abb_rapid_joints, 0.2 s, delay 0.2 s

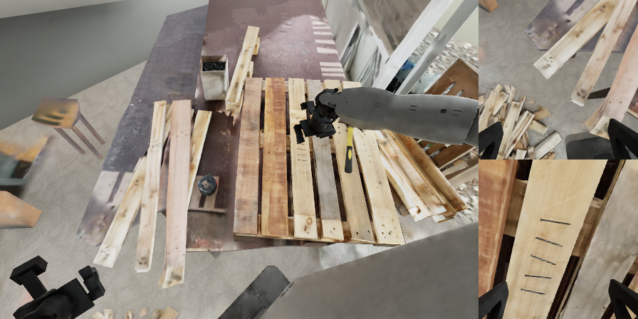R joints 20 -66 7 98 -120 -42 -53, 386 -542 177, 8 -7 -99, -49 -87 2, 89. L joints -2 65 -28 -129 90 37 -49, 446 259 323, 56 -9 -82, -16 -99 0, 90. Torso joints -57. Base. Head -42 60. Camera 185 5 913, 37 -34 -87, -68 -74 0
T_ROB_R: MoveAbsJ [20.3,-66.2,6.5,97.7,-120.1,-41.8,-53.0], vmax, fine, tool0;
T_ROB_R: g_MoveTo 88.6;
T_ROB_L: MoveAbsJ [-2.0,65.1,-27.7,-129.0,90.1,37.0,-48.6], vmax, fine, tool0;
T_ROB_L: g_MoveTo 89.6;
Set_torso [-57.5];
Set_base [0.0,0.0,0.0];
Set_head [-42.3,60.3];

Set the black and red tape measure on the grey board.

T_ROB_R: MoveAbsJ [12.5,-66.4,16.3,99.6,-121.4,-37.9,-55.0], vmax, fine, tool0;
T_ROB_R: g_MoveTo 90.0;
T_ROB_L: g_MoveTo 89.4;
